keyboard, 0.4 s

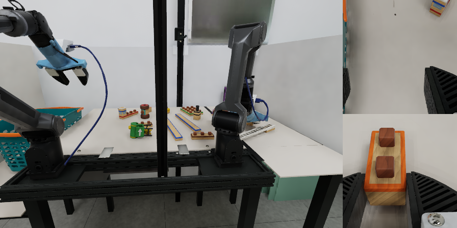R 397 292 795, 48 52 71, 83 -2 -55, 31. L -387 83 681, 1 75 66, 100 -1 -1, 59. Camera 318, 0 31 95, 100 0 0

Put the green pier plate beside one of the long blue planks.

R> f4 x31
